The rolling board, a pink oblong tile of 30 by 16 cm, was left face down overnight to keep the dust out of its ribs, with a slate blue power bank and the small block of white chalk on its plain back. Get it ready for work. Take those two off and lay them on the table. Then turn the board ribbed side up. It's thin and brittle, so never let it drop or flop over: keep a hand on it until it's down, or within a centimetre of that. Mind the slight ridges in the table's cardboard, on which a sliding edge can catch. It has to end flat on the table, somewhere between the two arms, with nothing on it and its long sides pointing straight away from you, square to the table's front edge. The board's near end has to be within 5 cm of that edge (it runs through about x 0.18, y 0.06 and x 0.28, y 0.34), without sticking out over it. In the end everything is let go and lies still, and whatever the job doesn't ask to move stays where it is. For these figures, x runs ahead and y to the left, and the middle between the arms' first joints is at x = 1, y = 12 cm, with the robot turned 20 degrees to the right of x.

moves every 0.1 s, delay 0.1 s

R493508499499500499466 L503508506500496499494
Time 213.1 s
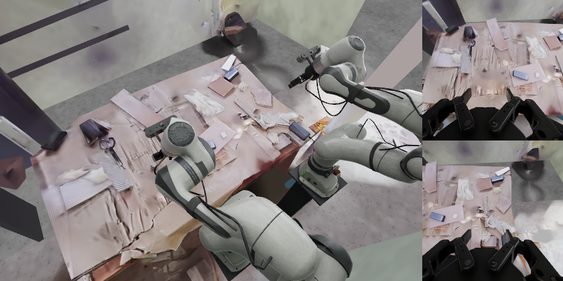C556 R606693466474588541583499555087e674646333 L455693365473588539582500557088e554646253

R485515497497500499466 L507517513499493497494
R477523496496501498469 L509525520499490496494
R475524497496501498478 L509526522499488495500
R475524496497501498488 L509526521499488496500
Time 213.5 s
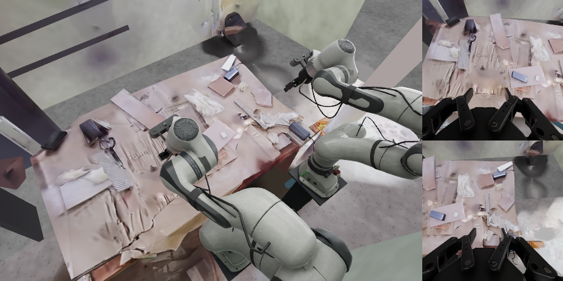C556 R598701464477590536584499555058e672643337 L458701372473590535574496568082e553642257

R475523496496501498500 L510526521499489496500
R476524496496501498500 L509527521499489496500
R475524497496501498500 L509526521499489496500
R475523497496501498500 L509526522499488496500
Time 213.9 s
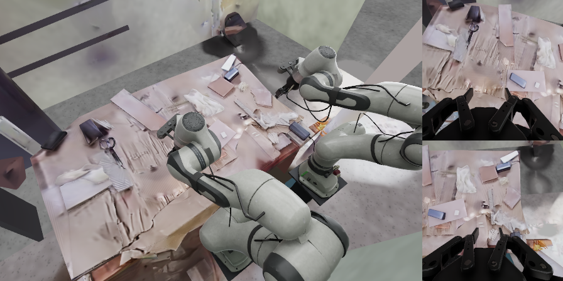C556 R588711463480593531585500553055e668635344 L463712380474592529561493579082e550635267

R475523495496501498500 L510525522500488495500
R475523496496501498500 L510526521499489495500
R476524496496501498500 L509526521499489496500
R475524496496501498500 L509526522499488496500
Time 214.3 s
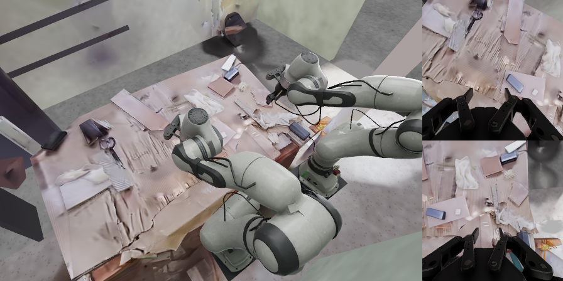C556 R579721460484595526585500552055e661628354 L467723388476594523546490588082e545629278

R475523496496501498500 L510526522499488496500
R475524496496501498500 L510526521499489495500
R475523497496501498500 L510525522499489496500
R475523497496500498500 L509525522500489496500
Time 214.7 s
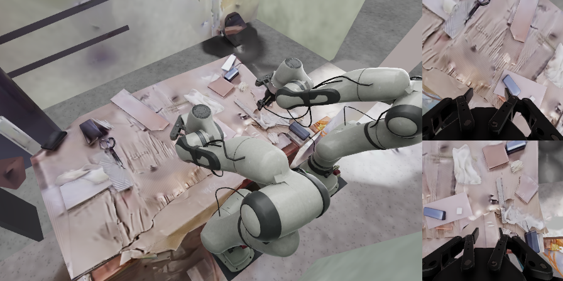C556 R569732459487597520586501551055e651623365 L472734397479596518529489595082e539624292

R475524496496500498500 L509526522499489496500
R475524496496501498500 L509527521499488495500
R475524496496501498500 L510526522499488496500
R475523496496501498500 L510526522499489496500
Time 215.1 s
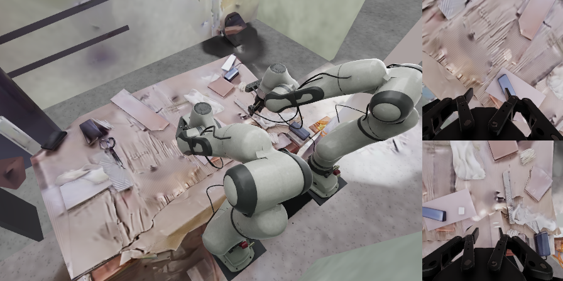C556 R558742456491599514586501551055e641620377 L477746406483598513511488599082e529621305

R475524497496501498500 L509526521499489496500
R475524497496501498500 L509526522499489496500
R475524497496501497500 L509526522499489496500
R476524497497501497500 L510526523499489496500
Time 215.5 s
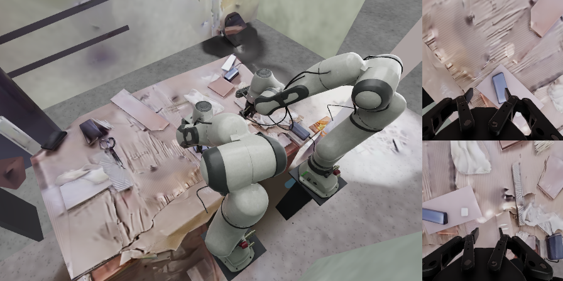C556 R549752455494600508587501549055e631621389 L481757414488599509494490599082e514622317

R477522496497501498500 L508524521499490496500
R486514498 L505516513500494497500
R495504500 L504512509500495498500
L504510509500494499500
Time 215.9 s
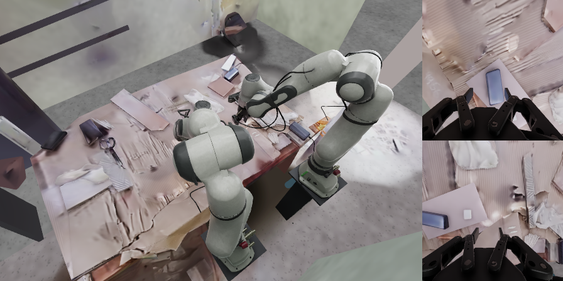C556 R542758454496600505587501549055e624623397 L484764420492599508482491598082e499626325

L506513511499495498500
L503512509499496498500
L501507506499496499500
L503505505
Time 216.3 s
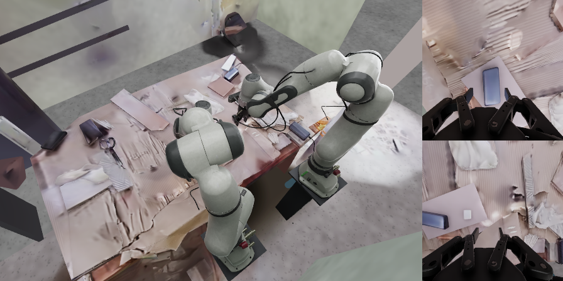C556 R542758454496600505587501549055e624623397 L486768424494600506475492596082e494628329

L502506505500498500500
L501507505500497499500
L502507505
L502505505500498499500
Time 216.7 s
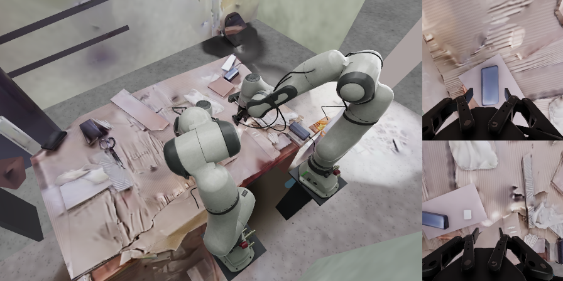C556 R542758454496600505587501549055e624623397 L487771425495600506472493596082e492630331

L501503503
hold
hold
hold
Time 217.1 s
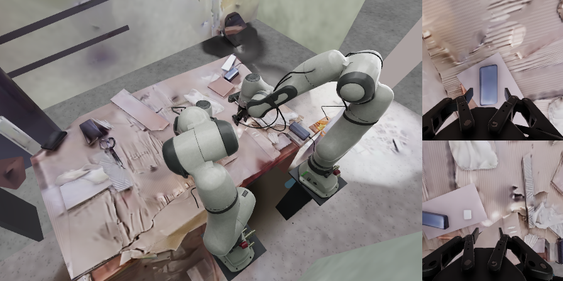C556 R542758454496600505587501549055e624623397 L487771426495600506470493595082e491631332

hold
L501504500
L501506499
L501507500
L500506500
L501507500
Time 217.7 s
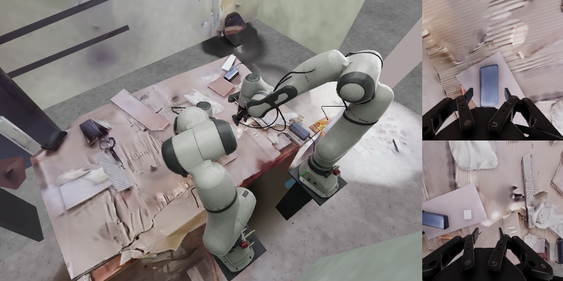C556 R542758454496600505587501549055e624623397 L487774426495600505470493595082e490632333

L501506500
L501506500
L500506500
L501506500
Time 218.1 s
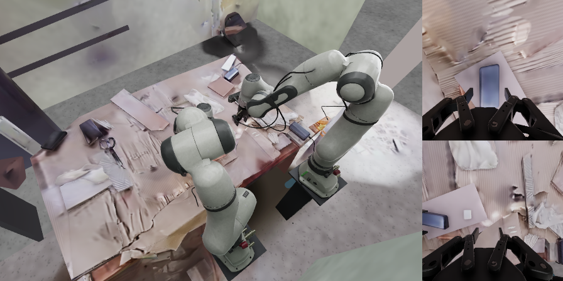C556 R542758454496600505587501549055e624623397 L488777425495600505470493595082e489633335

L501507500
L501507500
L501506500
L501506501
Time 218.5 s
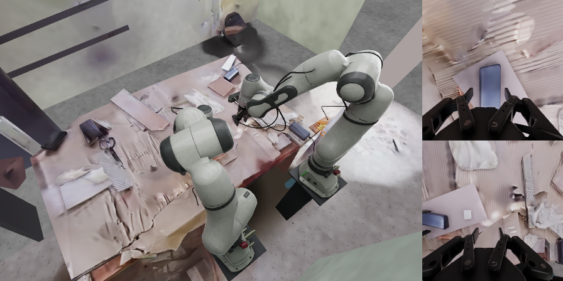C556 R542758454496600505587501549055e624623397 L488779425495600505470493595082e488634336

L499506501
L499506501
L500507501
L500506501
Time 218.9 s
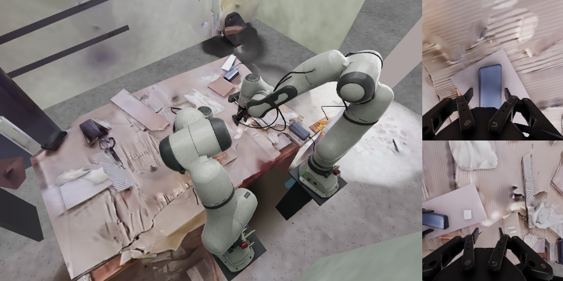C556 R542758454496600505587501549055e624623397 L488782425495600505470493595082e487635338

L500506501
L499506501
L499506501
L500506502
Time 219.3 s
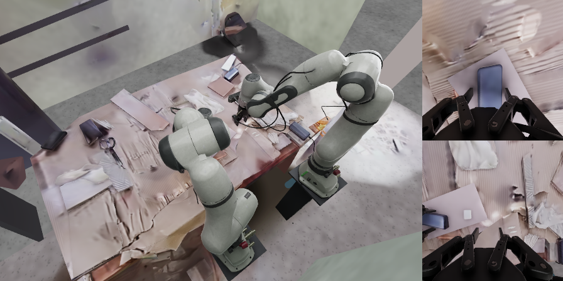C556 R542758454496600505587501549055e624623397 L488784425495600505470493595082e486637339

L500506502
L500505501
L500500500
hold
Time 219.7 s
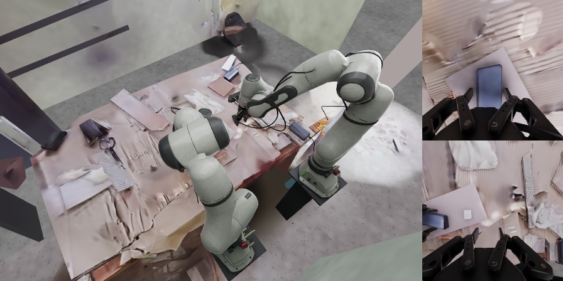C556 R542758454496600505587501549055e624623397 L488785426495600506470493595082e486637340

L500499500
hold
L500495499
L500491499
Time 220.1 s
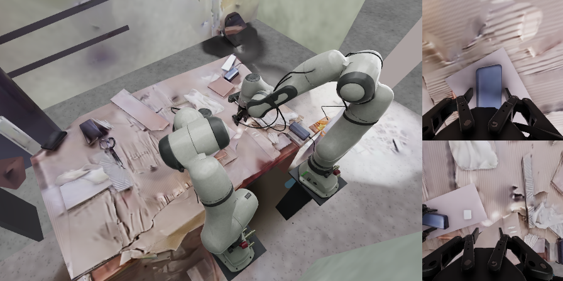C556 R542758454496600505587501549055e624623397 L488785426495600506470493595082e486637340

L500491499500500500460
L501496498500500501460
L502500499500500500460
L500500499500500500460
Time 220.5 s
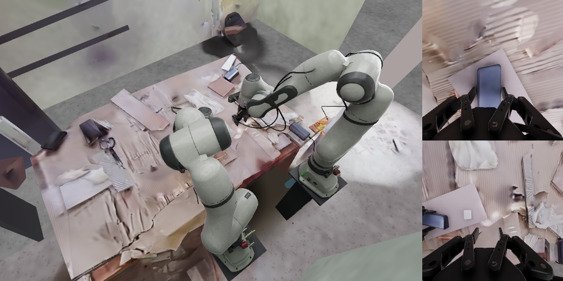C556 R542758454496600505587501549055e624623397 L488783426495600506470493595060e487636339

L499500500500500500460
L500500499500500500460
L500500499500500500460
L500500499500500500460
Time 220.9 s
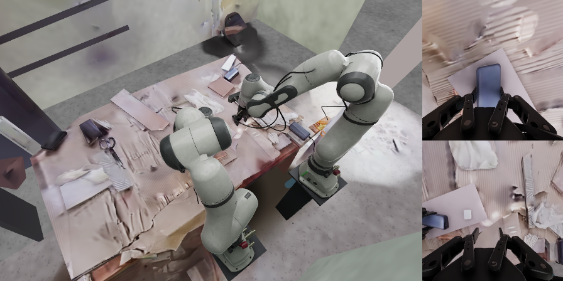C556 R542758454496600505587501549055e624623397 L488783426494600506470493595057e488635338

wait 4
L500493499
L500485500
L500471501
L500462503
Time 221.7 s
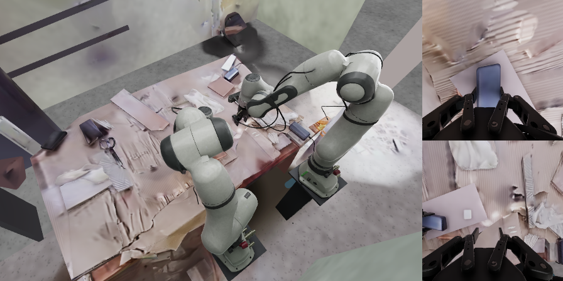C556 R542758454496600505587501549055e624623397 L487778425495600506470493595057e490633336

L501475501
L501492501
L502503503
L500500505
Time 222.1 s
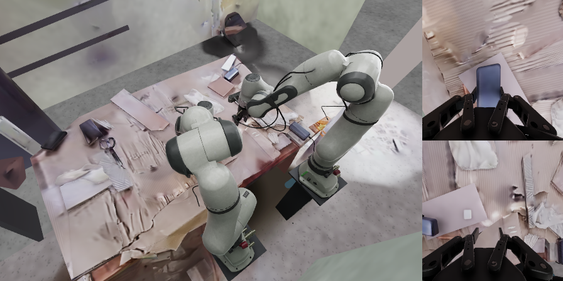C556 R542758454496600505587501549055e624623397 L488772425495600505470493595057e493630332

L499496505
L501498502
hold
hold
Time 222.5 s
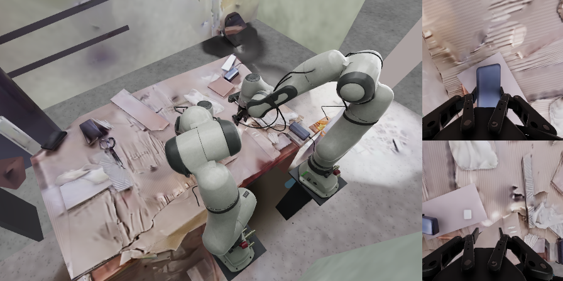C556 R542758454496600505587501549055e624623397 L487771425494600506470493595057e493630331

hold
L486496497
L472493494
L463491491
L466494491
L470496492
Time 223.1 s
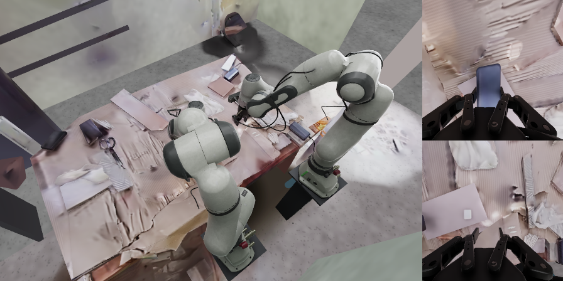C556 R542758454496600505587501549055e624623397 L474769423494600506470492595057e492629329

L468497492
L466499491
L467501492
L468502493
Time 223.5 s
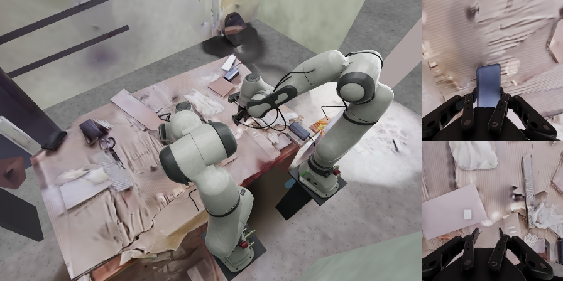C556 R542758454496600505587501549055e624623397 L458768419494600506470492595057e488630327

L467503493
L466503492
L467503493500501500490
R495502499 L467503493
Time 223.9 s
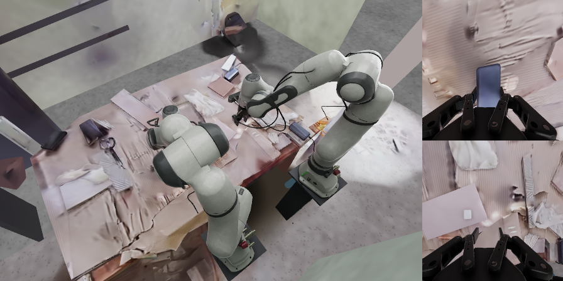C556 R542758453496600505587501549055e623623398 L444769415494600506470492595057e483631326

R490505498 L467502493
R486508498 L466502492
R482512497 L466503493
R478513496 L467504493500500500490
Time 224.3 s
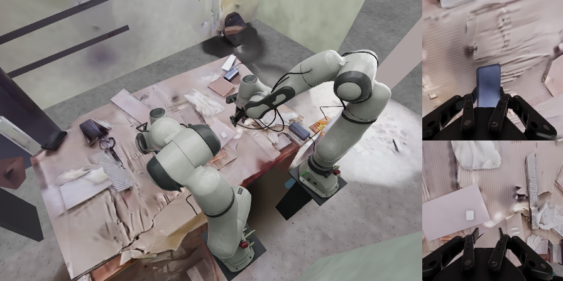C556 R538761453496600505587501549055e621624401 L432770412494600506470492595057e479633325

R475514495 L467504493
R473515496 L473509494
R474514497 L482512496
R477513496 L488513499
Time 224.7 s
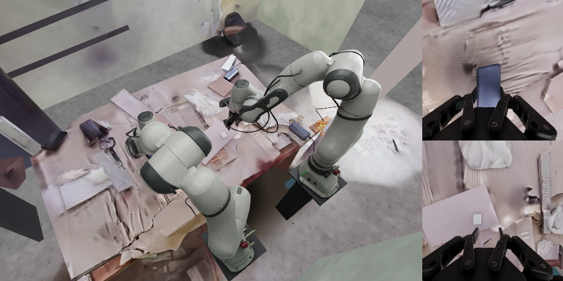C556 R527766450496600505587501549055e615628406 L420773410494600506470492595057e474636325

R488507499 L493507500
R491506500 L496506500
R490506500 L500508500
R487508498 L500511501
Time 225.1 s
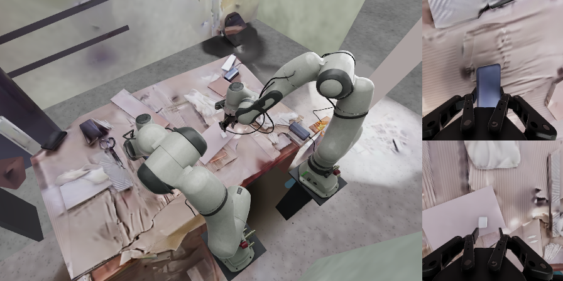C556 R522769449496600505587501549055e610631409 L419777409494600506471492595057e471639327

R490507499 L499509501
R492505500 L499506500
R493504499 L499504500
R493505499 L499506500
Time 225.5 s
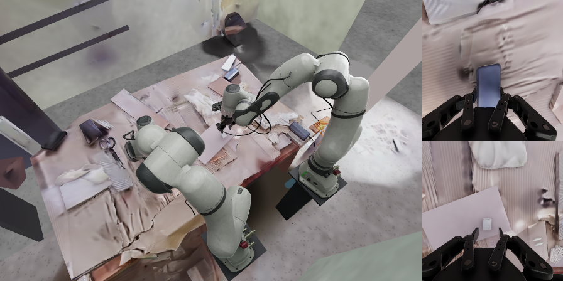C556 R519771448496600505587501549055e607633411 L419779409494600506471492595057e469640328

R493505500 L499507501
R494505500 L499506501
R496503500 L499502500
R499501501
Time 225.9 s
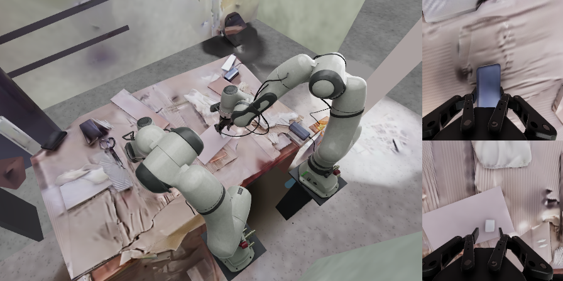C556 R517772448496600505587501549055e606633412 L419781410494600506471492595057e469641328

hold
hold
hold
hold
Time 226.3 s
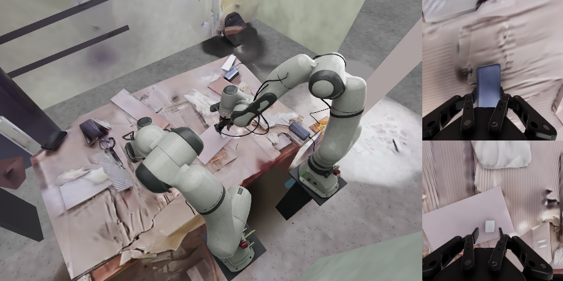C556 R517772448496600505587501549055e606634412 L418781409494600506470492595057e469641328

hold
hold
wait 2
R499506498 L500500500500500501521
R499512496 L500500500500500501521
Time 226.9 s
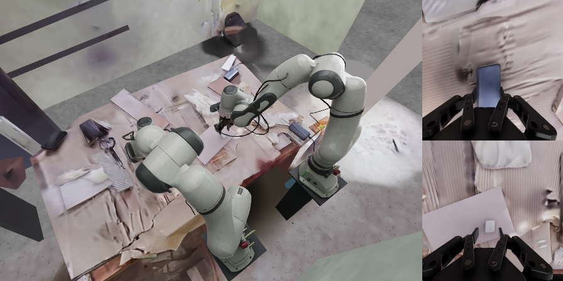C556 R517774448496600505587501549055e605635412 L418781409493600506471492595060e469641328

R499517497 L501500500500500500521
R499517500 L501501500500500500514
R500513502 L501495500500500500506
R499510501 L500487501
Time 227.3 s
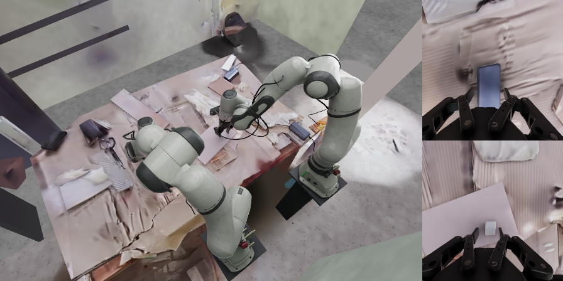C556 R517780447496600505587501549055e602637414 L418779410492600506471492595078e471639327

R499506500 L501473500
R499505500 L501465498
R500502501 L502478498
L517495498500505499510
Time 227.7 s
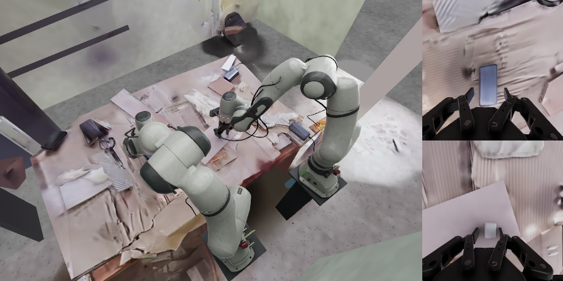C556 R517782447496600505587501549055e601638415 L418768409492599506471492595078e475635325

L532507500500511499510
L535503500500511500508
R500500499500500500460 L532497497500510501500
R500500499500500500460 L533499497500511501500
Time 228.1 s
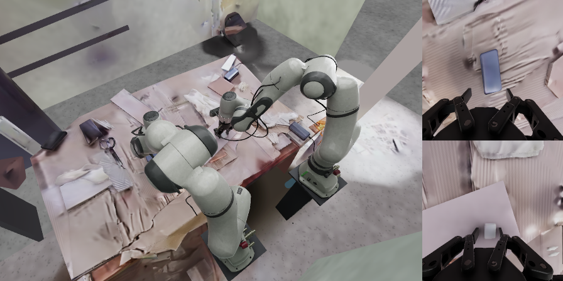C556 R516782448496600505587501549053e601638415 L431770409493600506486493599088e480632324

R500500499500500500460 L534502498500511500500
R501499500500500500460 L533501499499511500500
R501499500500500500466 L532499499499511500500
R500500500500500500470 L532500498500510500500
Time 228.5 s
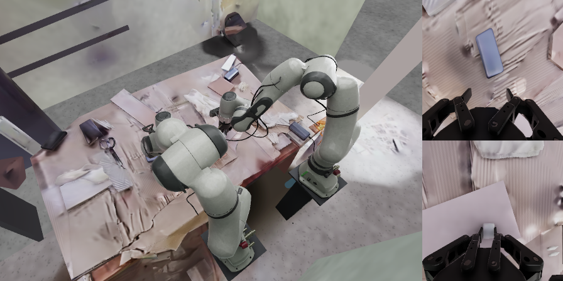C556 R517782448496600505587501549030e601638415 L445770409494600506503494600088e486629323

R500500500500500500471 L533500498500511500500
R500500500500500500471 L533500498500512500500
L533500499500510500500
R500495500 L533499498500510501500
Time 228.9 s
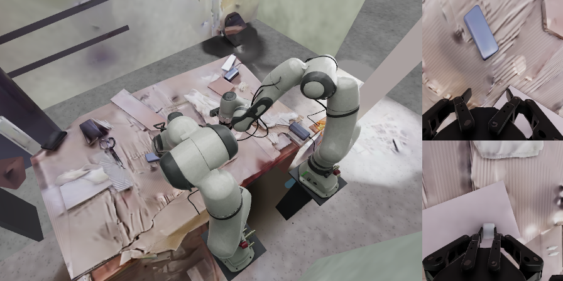C556 R517782447496600505587501549030e601637415 L459770408495600507519494598088e492627323

R500490500 L532500498499511501500
R500487500 L530500499499510500500
R501492499 L517500500500506500500
R501492499 L513500499500504500500
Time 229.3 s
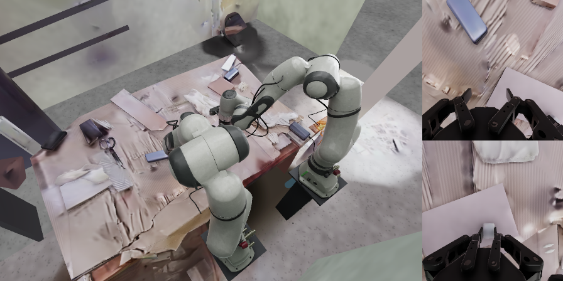C556 R516778448496600505587501549030e603636413 L471770407495600507533495594088e498625322

R501490499 L514500499500505500500
R501487499 L517500499500505500500
R501490499 L513499500500504500500
R501494499 L509500500500503500500
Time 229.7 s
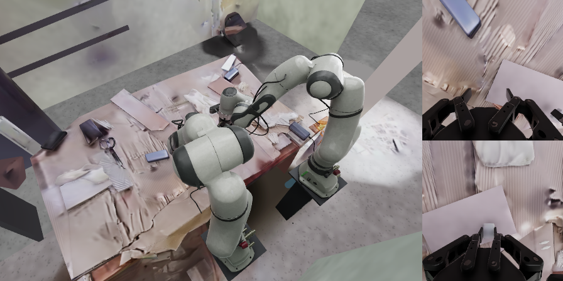C556 R516774447496600505587501549030e605634412 L476770407495600507539496592088e500624322

R500495500 L508500500500503500500
R500494499 L508500499500503500500
R500494499 L508500499500503500500
R501494500 L508500500
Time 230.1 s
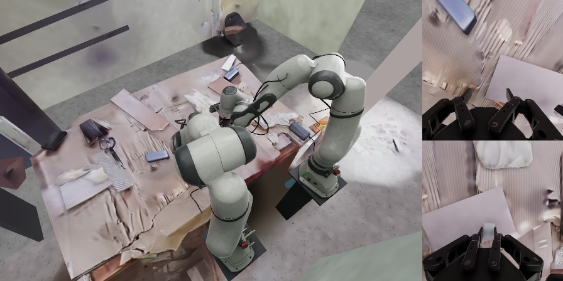C556 R516772448496600505587501549030e606633411 L479771407495600507543496590088e502624322

R501496500 L506500500500502500500
R500498499 L503500500
hold
hold
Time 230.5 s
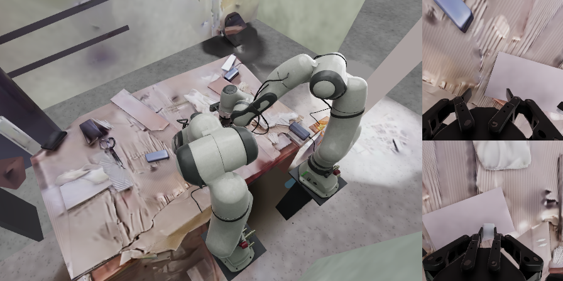C556 R516771448496600505587501549030e606633411 L481771407495600506544496590088e502624322

hold
hold
R507498513
R513496527
R516495532
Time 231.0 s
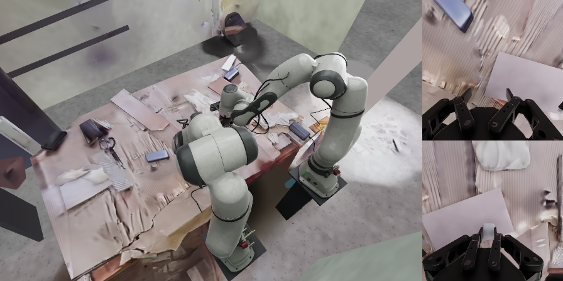C556 R519770453496600505587501548030e607633411 L481771407496600507544496589088e502624322

R514498528499500499490
R512501526
R512502529
R513504530
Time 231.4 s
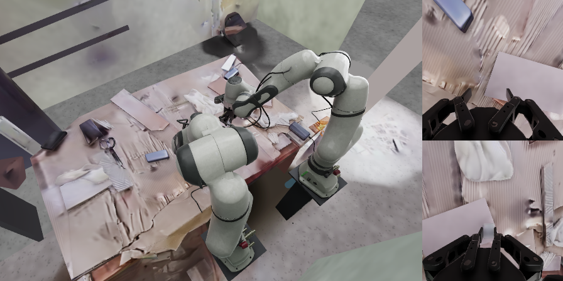C556 R526769465497600504588501548030e610633415 L481771407496600507544496589088e502624322

R513504528
R511503527499500500490
R512508528
R511512528
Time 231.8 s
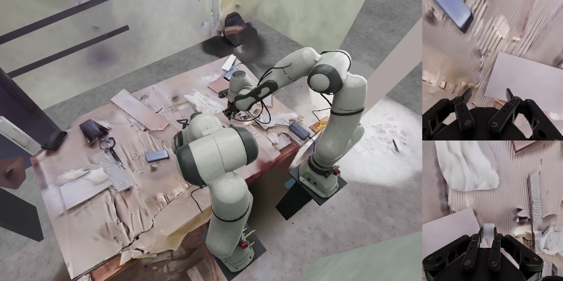C556 R531771477497600503588501548030e610635419 L481771407496600507544496589088e503624322

R509510521
R503511510 L515500500500505500500
R499513502 L530500499500510501500
R500517503 L537500499500510501500
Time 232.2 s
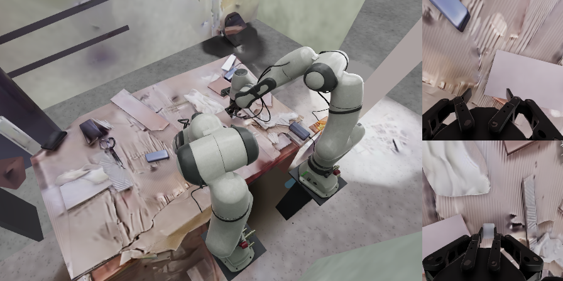C556 R534777482497600503587501548030e609638424 L489771407495600507553496585088e505624322

R501512505 L522499498499506501500
R500508503 L514500499499505500500
R499506501 L514501500499506499500
R500509501 L519501500500506499500
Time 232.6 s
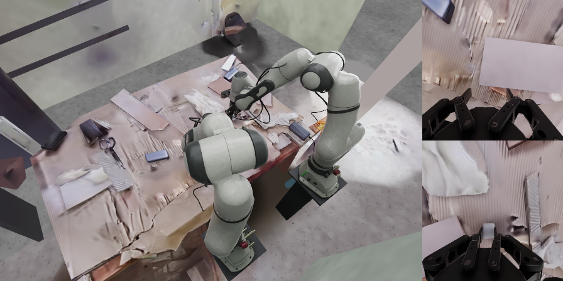C556 R534780483497600503587501548030e608640426 L496771406496600506560497580088e509623321

R499509502 L514500499500504500500
R499506502 L509500499500503501500
R499504501 L508500500500503500500
R500504501 L508500500500503500500
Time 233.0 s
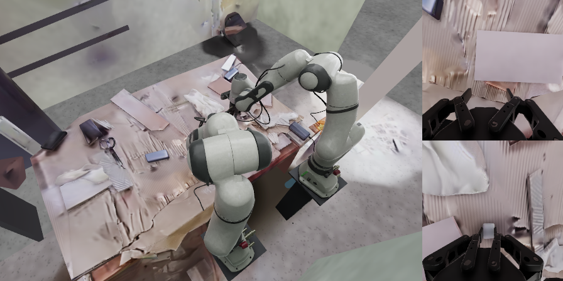C556 R534783483497600503587501548030e607641427 L501771406496600507564497577088e511623321

R499504501 L507500500
R499505501 L508500500500502500500
R499505501 L508500500500502500500
R500503502 L504500500
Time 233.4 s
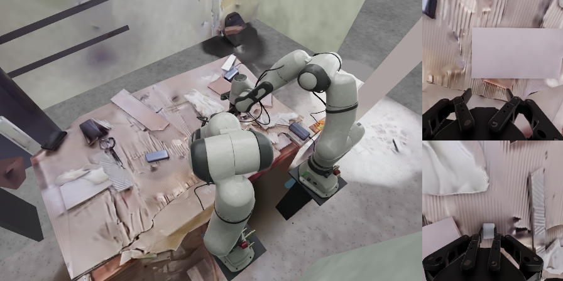C556 R534784483497600503587501548030e607642427 L503771406496600507567497575088e511623321

R500501502
hold
hold
hold
R500501501500500500521 L500512500
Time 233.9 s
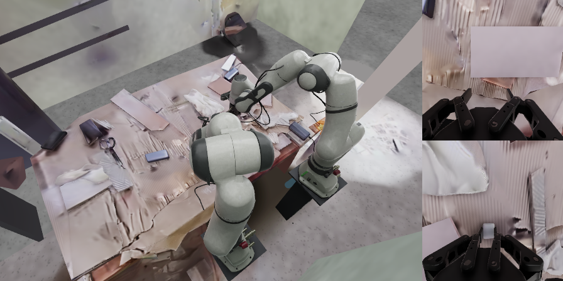C556 R534784483497600503588501548030e607642427 L504771406496600507567497574088e509624322

R500500500500500500521 L500524500
R499500500500500500521 L501532501
R499500500500500500514 L499531503
R500493500500500500506 L499521503
